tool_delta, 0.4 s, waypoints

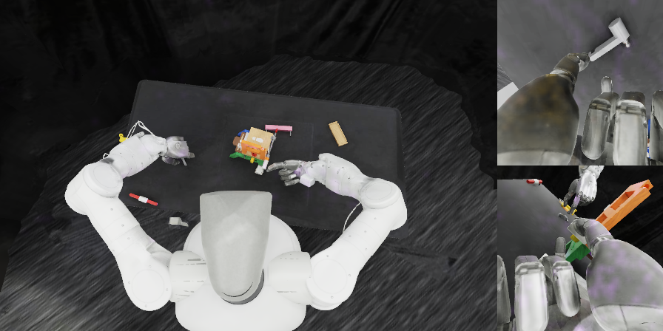R 74 1181 350, -97 -15 -17, 16 -99 -2, 24, tips -44 -79 198, -42 -109 197, -24 -78 98, -3 -82 92, 18 -87 80. L -288 1232 411, -7 99 7, 86 3 51, 34, tips -46 72 198, -46 115 198, -25 75 101, -5 78 96, 15 80 86. Camera 1288, -1 96 30, 100 1 0

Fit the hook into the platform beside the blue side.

R500500500500500500502t500500500i500500500r500500500 L500499537499501501499i500500500l500500500
